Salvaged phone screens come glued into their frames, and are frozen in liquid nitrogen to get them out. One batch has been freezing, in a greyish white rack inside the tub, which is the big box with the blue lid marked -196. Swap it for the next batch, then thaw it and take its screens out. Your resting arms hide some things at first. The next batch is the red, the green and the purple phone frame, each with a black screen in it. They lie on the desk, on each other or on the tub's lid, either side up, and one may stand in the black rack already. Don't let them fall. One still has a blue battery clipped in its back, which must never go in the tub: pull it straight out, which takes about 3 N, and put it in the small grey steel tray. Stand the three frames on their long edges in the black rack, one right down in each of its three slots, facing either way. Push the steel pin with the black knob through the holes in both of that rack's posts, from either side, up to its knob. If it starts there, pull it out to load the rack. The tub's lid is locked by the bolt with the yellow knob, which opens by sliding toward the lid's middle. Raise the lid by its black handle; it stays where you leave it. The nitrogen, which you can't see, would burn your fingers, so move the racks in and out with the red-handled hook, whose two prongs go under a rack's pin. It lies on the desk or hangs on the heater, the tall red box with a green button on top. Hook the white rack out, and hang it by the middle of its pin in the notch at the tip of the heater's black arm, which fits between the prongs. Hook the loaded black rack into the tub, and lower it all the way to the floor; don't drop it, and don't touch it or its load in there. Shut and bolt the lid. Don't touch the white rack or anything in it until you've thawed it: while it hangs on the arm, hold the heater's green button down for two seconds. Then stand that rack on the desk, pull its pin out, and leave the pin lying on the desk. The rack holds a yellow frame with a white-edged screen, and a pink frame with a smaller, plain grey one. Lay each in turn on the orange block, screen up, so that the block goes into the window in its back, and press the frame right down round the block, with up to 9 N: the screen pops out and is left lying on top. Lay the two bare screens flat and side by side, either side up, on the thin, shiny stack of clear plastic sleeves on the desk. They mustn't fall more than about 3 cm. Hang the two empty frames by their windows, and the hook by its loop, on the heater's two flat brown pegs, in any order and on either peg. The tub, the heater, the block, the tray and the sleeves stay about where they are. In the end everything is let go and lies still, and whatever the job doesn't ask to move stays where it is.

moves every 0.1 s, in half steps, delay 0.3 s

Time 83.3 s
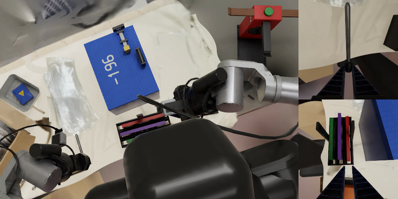C580 R516749282448584485473500596018e613676277 L447768239526596505590474534017e405685179

R524482511 L558480500509500476490
R505496504 L568472495510502472490
L549478495506500479490
L548476492508500477490
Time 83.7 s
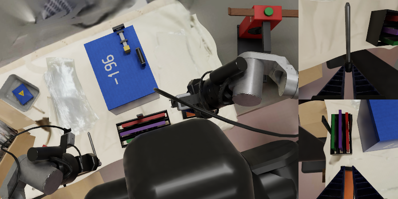C580 R525742285448584486473500596018e620665275 L459765240542590510585457530017e408687176

L560470488510500472490
L550476486506500477490
L545472489508500479490
L555464484510500474490
